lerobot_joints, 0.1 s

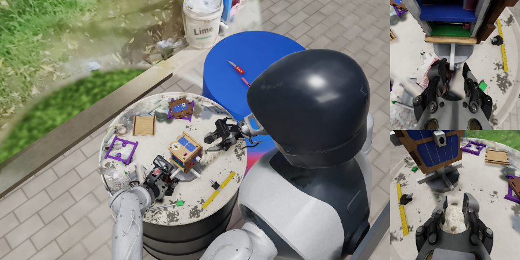R joints -15 -27 -23 -109 -31 -2 -14, 381 -85 47, 45 82 -35, 87 -49 -1, 36. L joints 43 -36 -26 -94 49 -46 -8, 380 108 44, 7 -82 -57, -100 -8 -1, 35. Camera -13 398 1192, 36 -37 -86, -72 -70 0
{"right_j1.pos": -14.9, "right_j2.pos": -26.5, "right_j3.pos": -23.0, "right_j4.pos": -109.0, "right_j5.pos": -31.1, "right_j6.pos": -2.4, "right_j7.pos": -14.1, "right_grip.pos": 30, "left_j1.pos": 42.7, "left_j2.pos": -35.8, "left_j3.pos": -25.7, "left_j4.pos": -93.5, "left_j5.pos": 49.0, "left_j6.pos": -46.1, "left_j7.pos": -7.8, "left_grip.pos": 29}

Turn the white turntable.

{"right_j1.pos": -14.9, "right_j2.pos": -26.5, "right_j3.pos": -23.0, "right_j4.pos": -109.0, "right_j5.pos": -31.1, "right_j6.pos": -2.4, "right_j7.pos": -14.1, "right_grip.pos": 30, "left_j1.pos": 43.6, "left_j2.pos": -35.3, "left_j3.pos": -25.4, "left_j4.pos": -95.1, "left_j5.pos": 49.1, "left_j6.pos": -44.8, "left_j7.pos": -7.9, "left_grip.pos": 29}
